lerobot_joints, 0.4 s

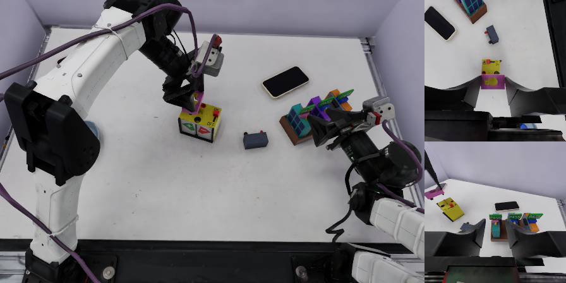R joints -12 71 13 58 -35 2, 341 -272 154, 92 40 1, 40 -92 -3, 52. L joints -24 130 131 -82 45 77, 378 28 164, -20 -68 -70, -96 27 2, 61. Camera -2 8 698, 44 -3 -90, 0 -100 3
{"right_j1.pos": -11.6, "right_j2.pos": 71.3, "right_j3.pos": 13.1, "right_j4.pos": 58.2, "right_j5.pos": -35.0, "right_j6.pos": 1.7, "right_grip.pos": 55, "left_j1.pos": -24.4, "left_j2.pos": 130.1, "left_j3.pos": 130.6, "left_j4.pos": -82.5, "left_j5.pos": 45.4, "left_j6.pos": 77.2, "left_grip.pos": 64}

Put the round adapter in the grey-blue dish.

{"right_j1.pos": -11.6, "right_j2.pos": 71.3, "right_j3.pos": 13.1, "right_j4.pos": 58.2, "right_j5.pos": -35.0, "right_j6.pos": 1.7, "right_grip.pos": 54, "left_j1.pos": -7.1, "left_j2.pos": 103.3, "left_j3.pos": 97.3, "left_j4.pos": -73.0, "left_j5.pos": 44.9, "left_j6.pos": 76.5, "left_grip.pos": 21}
